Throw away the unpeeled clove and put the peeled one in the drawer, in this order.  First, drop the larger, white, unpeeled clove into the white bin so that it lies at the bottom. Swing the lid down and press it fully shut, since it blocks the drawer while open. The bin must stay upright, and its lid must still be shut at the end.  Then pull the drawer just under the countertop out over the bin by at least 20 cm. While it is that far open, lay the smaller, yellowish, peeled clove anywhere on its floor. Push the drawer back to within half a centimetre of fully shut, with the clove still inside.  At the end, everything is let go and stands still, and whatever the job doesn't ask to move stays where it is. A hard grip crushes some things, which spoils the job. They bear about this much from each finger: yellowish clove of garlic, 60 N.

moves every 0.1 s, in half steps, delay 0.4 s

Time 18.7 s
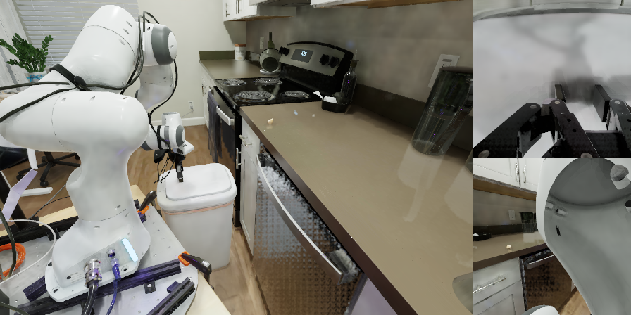C530 R430667492502600501474500597035e430508426

R593350473469426458500
R595360470469426458500
R599372468468426459500
R602382468467426457500
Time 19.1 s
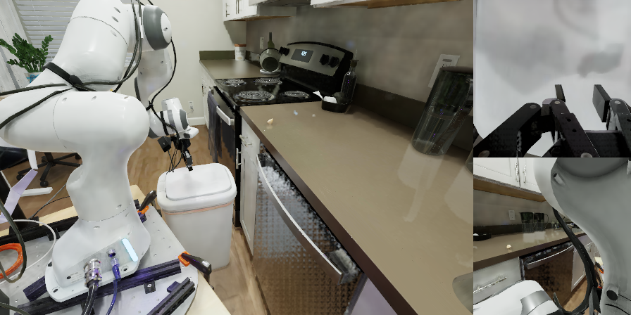C530 R444649496521598496448514584035e427498422

R612390472467426457500
R623394477467426457500
R633406480468426459500
R638416485468428459500
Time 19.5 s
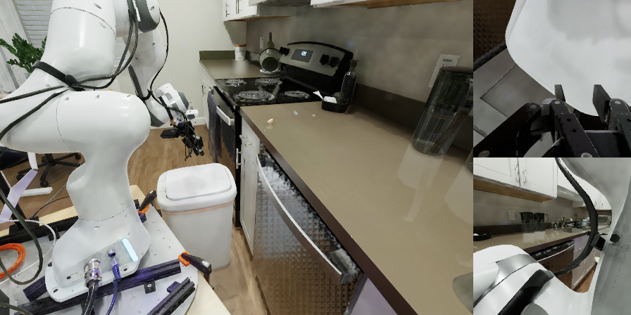C530 R457634497542591497429535561035e423491417

R634432489469430460500
R624444493471430464500
R603466495475444472500
R585486496479458479500
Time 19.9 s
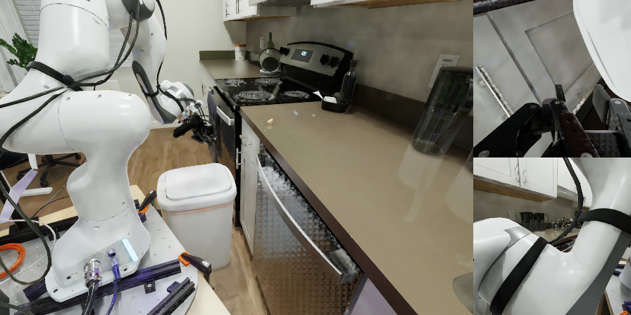C530 R480619499565576508425562521035e423487414

R568514499485476490500
R558534506490486494500
R549540514495492498500
R545540516
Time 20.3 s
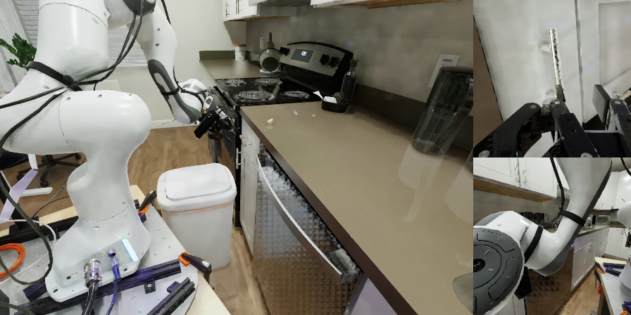C530 R497613500573565520434575495035e425486413

R541534516
R536528514
R526518510
R517510506
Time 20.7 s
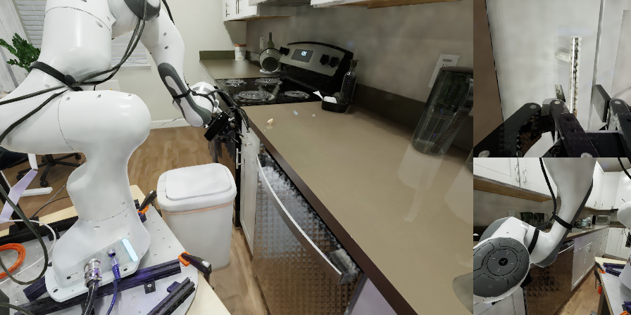C530 R505616500574564523438577486035e427490416

R509504504
R505500502
R506498499
R505498497
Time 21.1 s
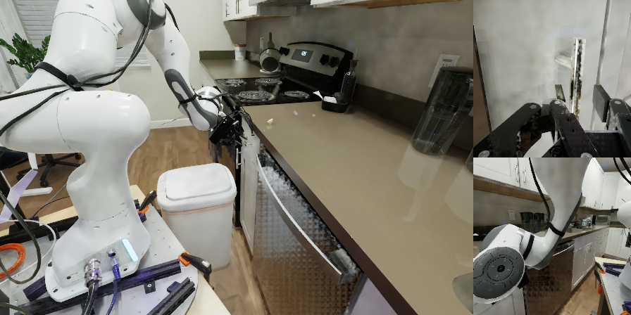C530 R509621502574563523438577485035e429495419

R504498495
hold
R497498499
R496498500
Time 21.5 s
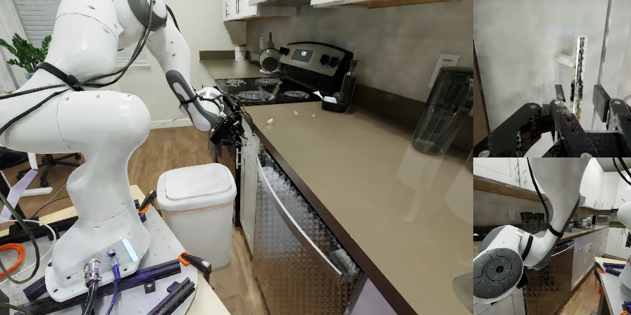C530 R510621503574563524438577485035e429495420

R494498501
R495498498
R497496499
R501496497
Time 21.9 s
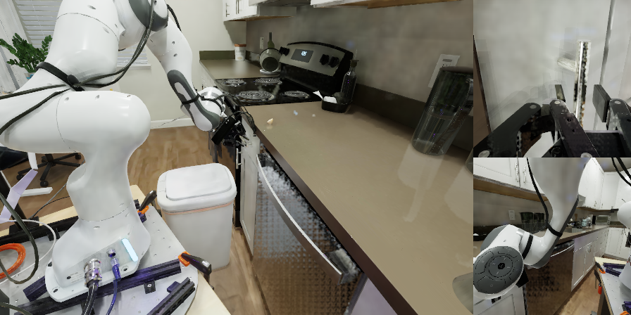C530 R511621502573564523438577485035e430495420

R501496497
R501496497500502500464
R500496496499502498464
R498498497497502499468
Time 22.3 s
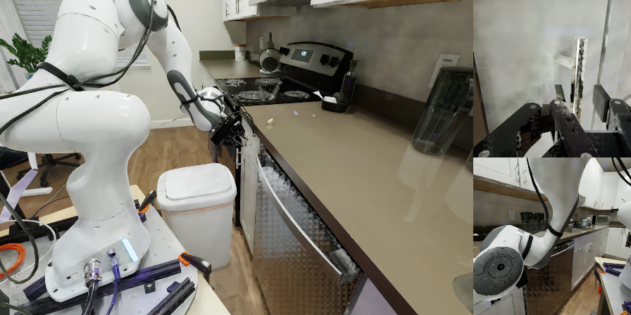C530 R510621503573564524438577485035e430495420

R500498496497500499478
R499500494497500499487
R499500494497500499487
R485500490498500501487
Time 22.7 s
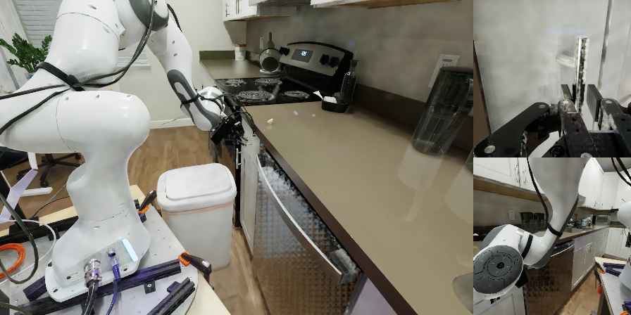C530 R510621503573564524437577485013e430495420

R473500488497500504490
R444500481498498508490
R415500474500498512490
R380500466501496518490
R354502460501496522490
R336502456502494524490
R328502454503496526490
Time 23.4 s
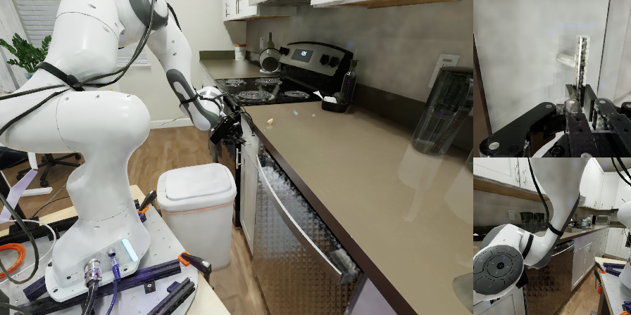C530 R507621502572565524436576485013e429493418

R325502453504496528490
R327502452504496528490
R340502456504496528490
R354502460503498526490
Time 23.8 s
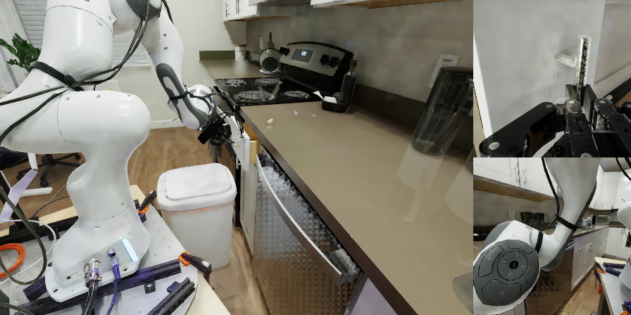C530 R492621499566570526432571482013e427487414

R380502466503498521490
R404502471504500519490
R433502478503500514490
R454502482502502512490
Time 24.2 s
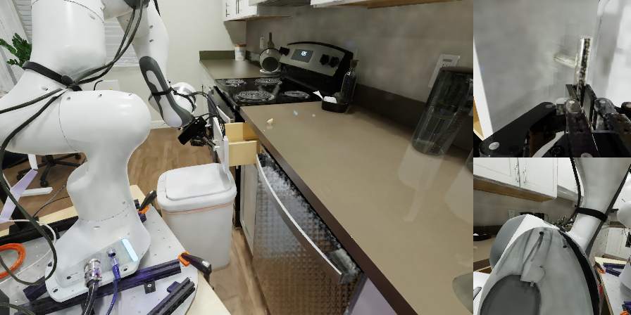C530 R470621494558577528425564480013e423481408

R472502486501502511490
R481502490501504511490
R485502490502504508490
R485502490502504508490
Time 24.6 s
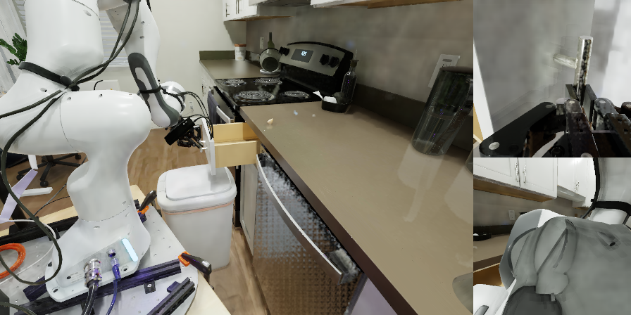C530 R457621491553580530422559479013e421478405

R485502490502502508490
R485502490502502508490
R488502491502502508490
R491502491501502506490
R496502493
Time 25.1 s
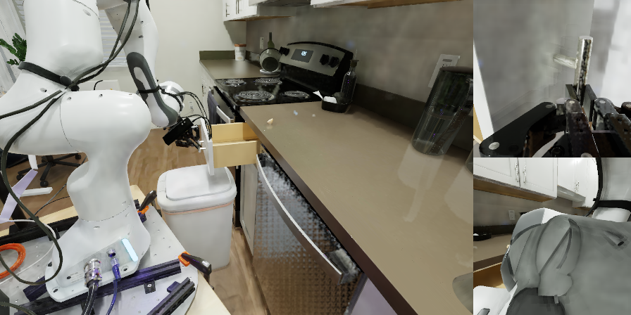C530 R456621490552580530422559479013e421477405

R502502495
R504502495
R507502496
R507502496
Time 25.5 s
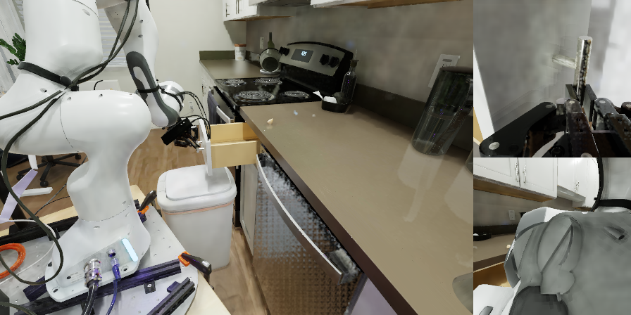C530 R454621490549581530420556480013e421477404

R507502496
R507502496
R507502496
R507502496
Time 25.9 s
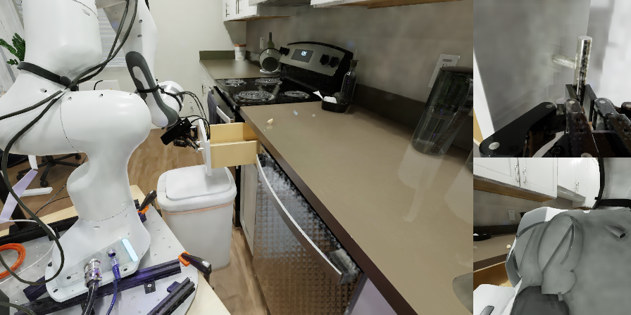C530 R453621490549582531419556480013e421477404

R507502496
R507502496499502498527
R507500496499502498527
R507500496499502498526
R506496506501500497517
R496478509501498497509
R487464505
R480430497502504499500
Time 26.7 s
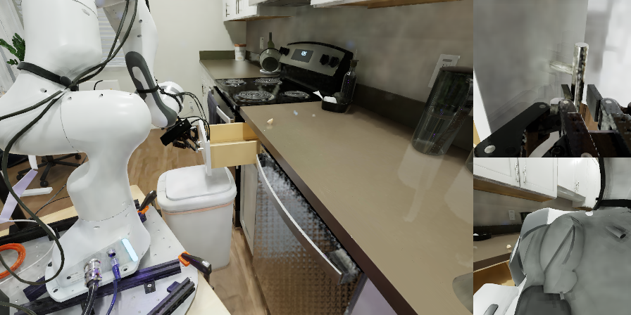C530 R454622488549582529419555481026e421476404

R478400489500508500500
R499366494500524509500
R519340501500538516500
R554334502501548522500
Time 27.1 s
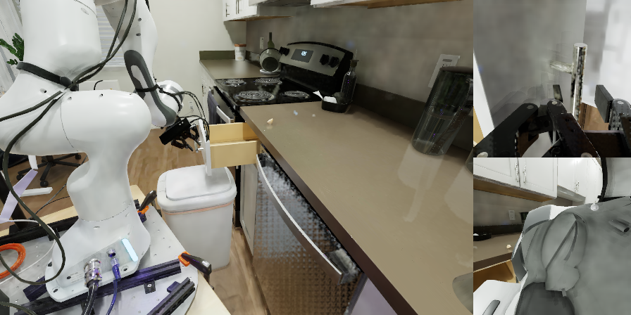C530 R452619488548583529418554483040e422474400

R579340502500552525500
R610366496502556529500
R630390494500560530500
R646420494500560530500
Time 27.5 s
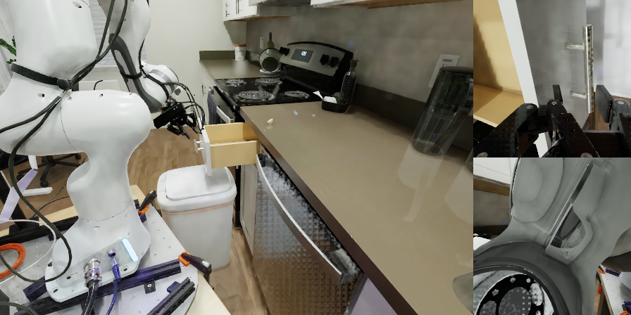C530 R453599488546586522412547500040e424466389

R656440496499558528500
R663454496501556527500
R666460497500554525500
R668464502500554525500
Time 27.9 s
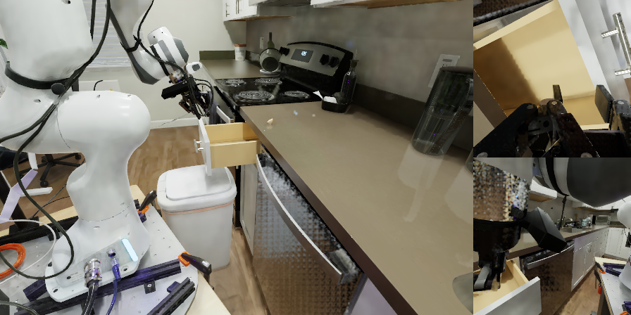C530 R470580485535593510410531531040e430461378

R670468506499554526500
R671472510499552526500
R672474512499552526500
R657478515497546523500
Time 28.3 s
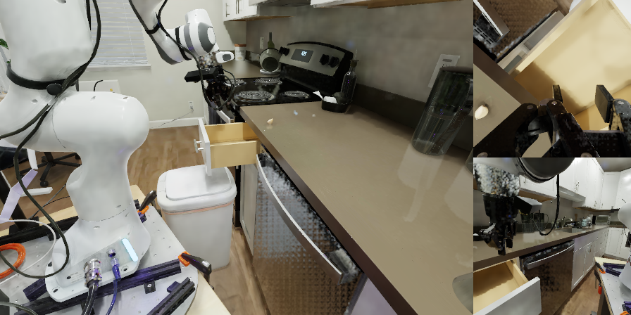C530 R490573481524597505419517555040e434461377

R642484517496540521500
R608492522494528515500
R581500526494518510500
R556506526494510506500
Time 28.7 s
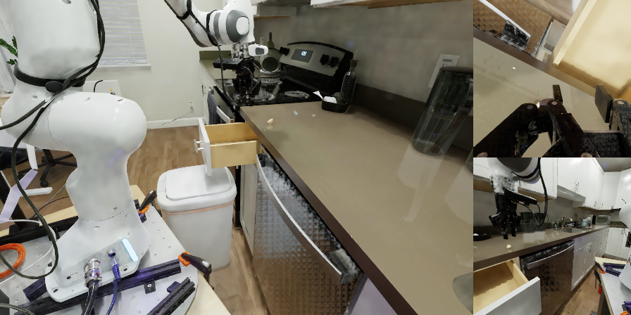C530 R516566476508600502440503580040e442465383

R539508524495504503500
R528510521
R521508518
R519508514
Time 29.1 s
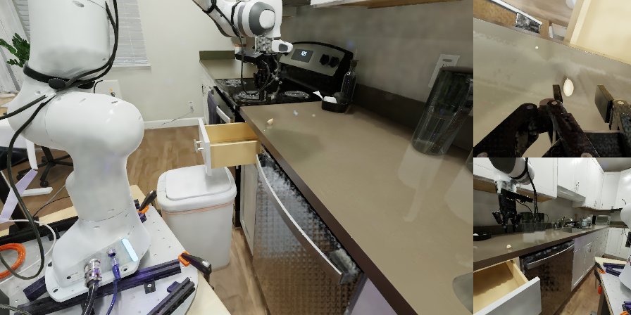C530 R528563476501600502451499587040e447469389

R518508513
R518508513
R514504513
R509498511
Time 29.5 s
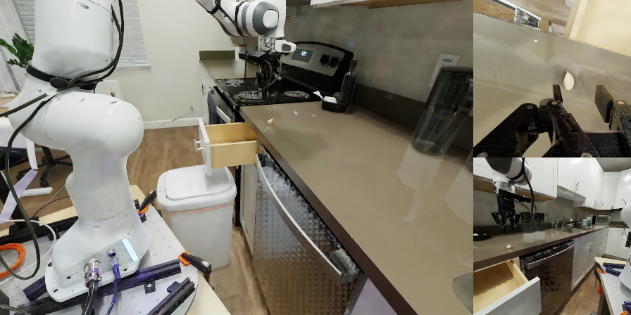C530 R530563477500600501452499588040e449471391

R502494508
R497494504
R496494500
R496498497
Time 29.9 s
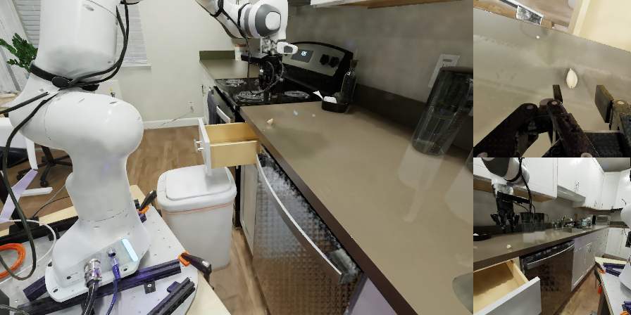C530 R532565478500600499453501588040e450473394

R495498496
R495498496
R495498496
R495498496
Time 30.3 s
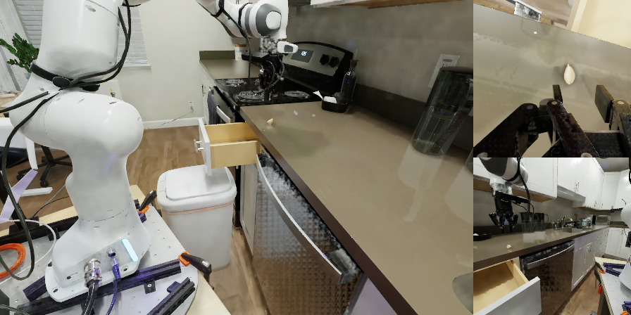C530 R533565480500600499452501588040e451474394

R495498496
R495498496
R495498496
R499514498
R503532501501496502500
R510560506501494502500
R520582512502490499500
R526592518503492496500
R529594518502494495500
R524586519502496495500
R521576518502498495500
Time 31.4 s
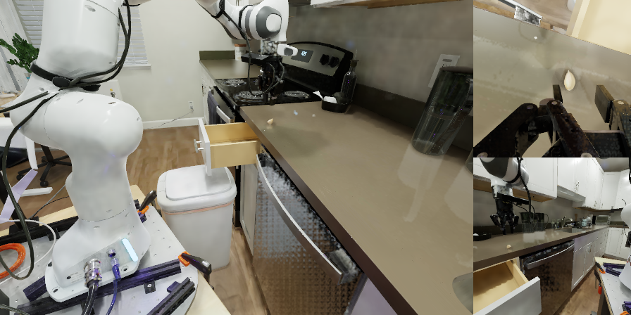C530 R531568479498600499450500587040e451474395

R519562517504498495500
R518554515504500495500
R518538513504500495500
R518526513503500494500
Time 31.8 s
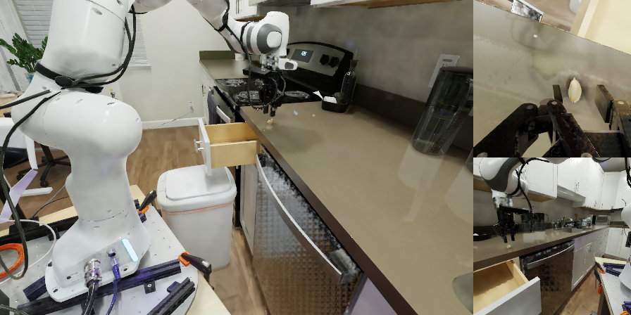C530 R533579479498600498447500585040e453478398

R517518514503500494500
R517514514503500494500
R516514512503500494500
R516514512503500494500
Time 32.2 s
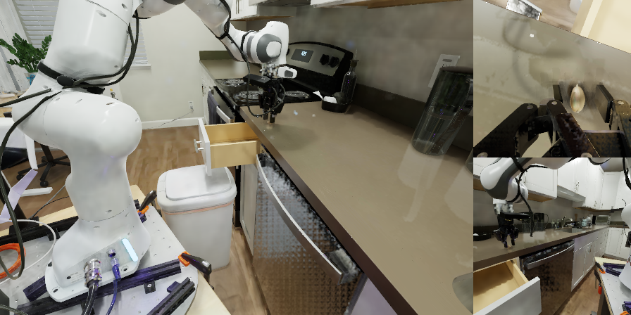C530 R533585479497600498447500585040e454480400

R512514509
R508510507
R505506504
hold
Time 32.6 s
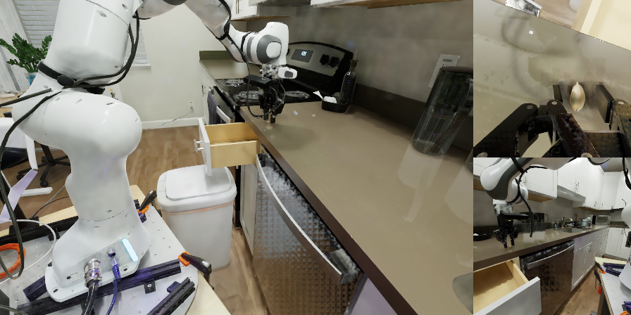C530 R534586480499600499447500585040e455480400

hold
R498496501
R498496501
R498496501
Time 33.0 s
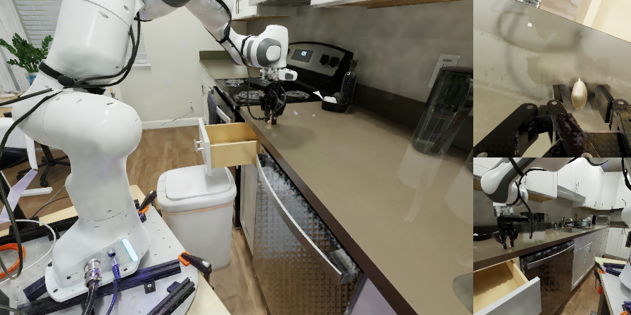C530 R535588481500600500447500585040e455481401

R500496500
R500496500
R502496499
R502496499
R502496499
hold
R501498497498500501460
R498498497499500503460
R498498497499500503463
R496498497499500503473
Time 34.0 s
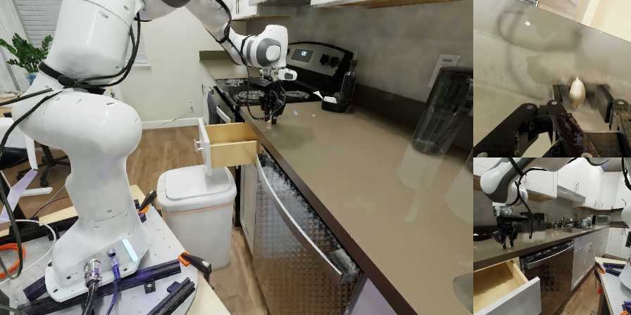C530 R535588481501600500447500585040e455481401

R496498497499500503483
R496498497498500501484
R496498497498500501484
R498498497498500501484
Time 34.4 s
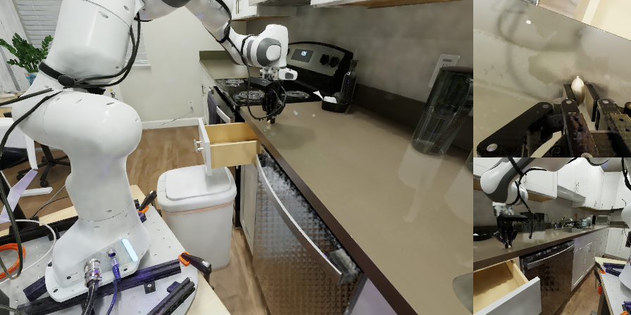C530 R535587481501600500447500585017e455481401

R499480498
R497464499
R473446513500506500490
R446432523500512500490
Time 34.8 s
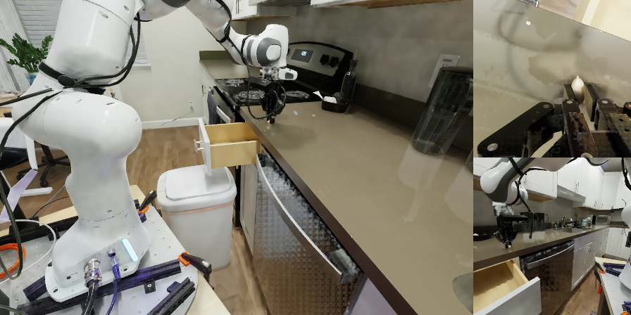C530 R535587481500600500447500585016e455481401

R403448543499522498490
R371468556499530498490
R352490562498536497490
R344506557495538496490
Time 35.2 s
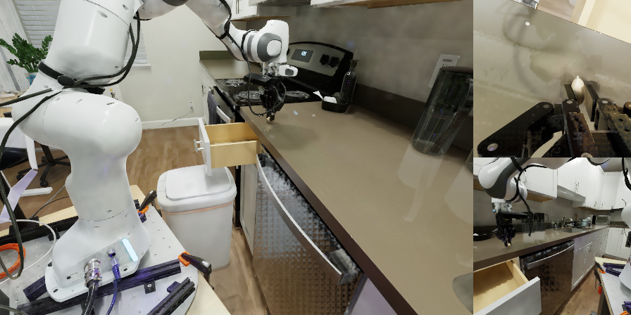C530 R534583482499600500448500585016e454480400

R355532549495538496490
R370554545497536495490
R416600526499526494490
R459638513501516493490
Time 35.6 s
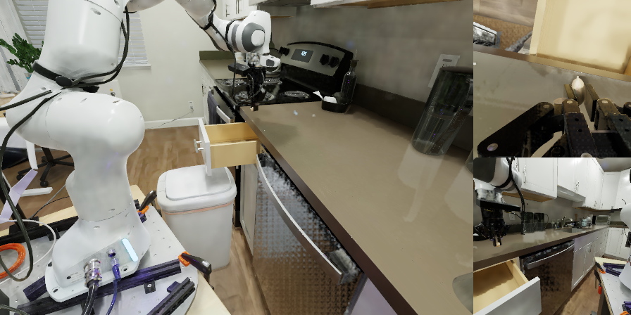C530 R515577493498600501459498591016e447477400

R495670503501510493490
R512688500501506493490
R512682505504506495490
R508670510505504497490
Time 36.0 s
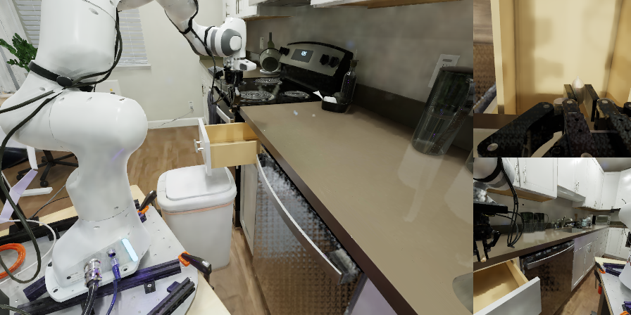C530 R493586501497600499474500596016e441478404

R504638511505504497490
R502608512506502499490
R503576517506500499490
R504552519508500498490
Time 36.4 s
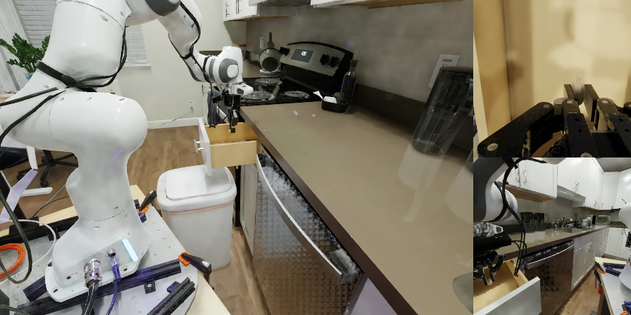C530 R494609499499600497476503597016e442485410

R505540520508500498490
R504536519507500501490
R503530517507500501490
R505524518507500501490
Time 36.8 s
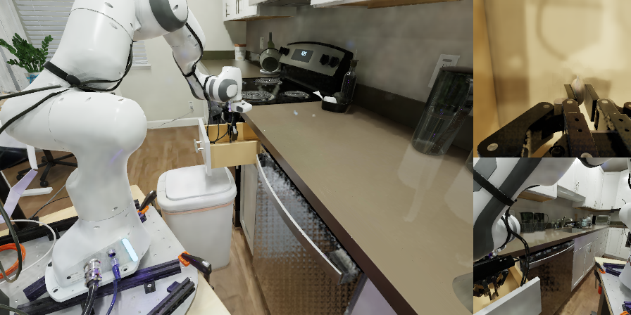C530 R494624498500600496477503597016e443492416

R505518518506500499490
R503514517506500499490
R503514517506500499490
R502514515506500499490
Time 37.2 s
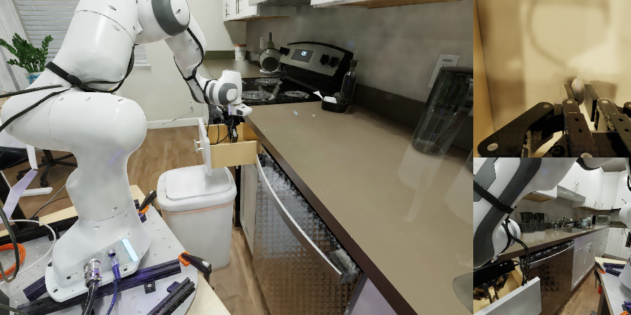C530 R494628498500600497477503597016e444494417

R502514512
R502510508
R502506503
hold
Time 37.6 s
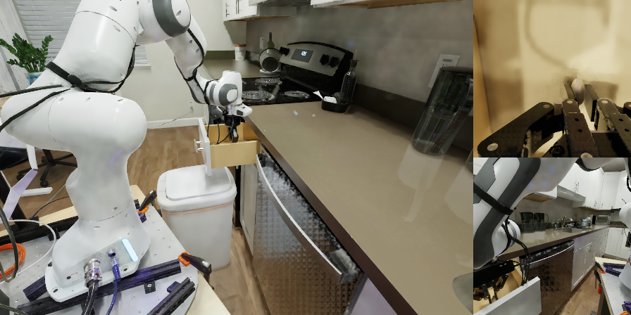C530 R494628500500600498477502597016e444495417

hold
hold
hold
hold
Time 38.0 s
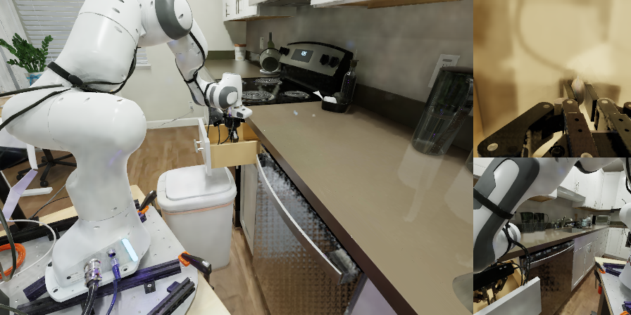C530 R495630501500600500477500597016e445496418

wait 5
R499498498500500500519
R499498498500500500519
R499496498500500500519
R499496498500500500510
R499478498
R499460498
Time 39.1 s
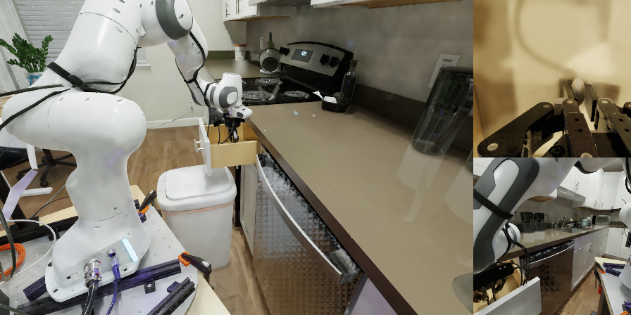C530 R495630501500600500477500597024e445496418

R498420497
R496384493
R494346485
R492320477494498501500
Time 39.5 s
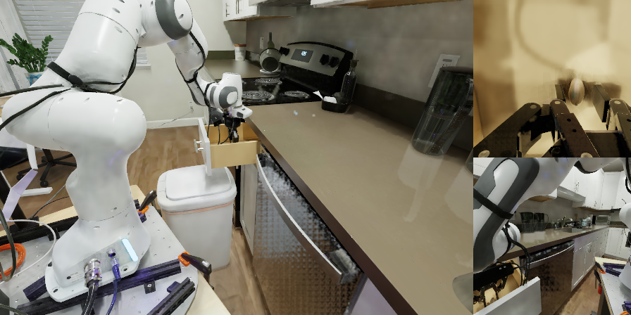C530 R495629501500600500477500597035e445495417

R458324462494500497500
R423338449493500495500
R374392435492502490500
R339440425493502488500
